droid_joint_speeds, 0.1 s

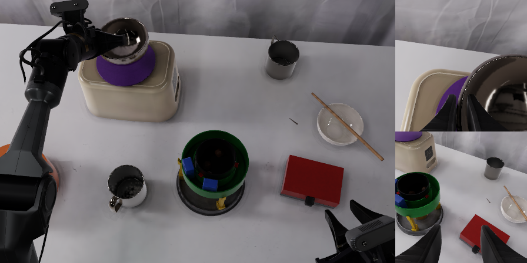R joints 15 36 -53 1 53 -4, 187 -212 335, 79 33 -52, 42 -91 7, 36. L joints -4 119 -112 -7 41 -5, 586 271 228, 72 -7 -69, 6 -99 16, 10. Camera 5 6 981, 43 3 -90, 7 -100 0

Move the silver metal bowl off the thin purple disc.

[0.00, 0.00, 0.00, 0.00, 0.00, 0.00, 0.63, 0.34, -0.28, -0.03, -0.48, 0.00, 0.91, 1.00]
